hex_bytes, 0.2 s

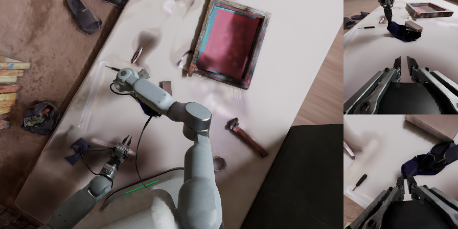R -181 1255 214, 0 100 0, 52 0 -85, 9. L -222 1249 -39, 36 53 77, 90 0 -43, 15. Camera 1321, 0 100 7, 100 0 0

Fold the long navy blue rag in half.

800800800800800800FFF89084F94777E80783DDB8
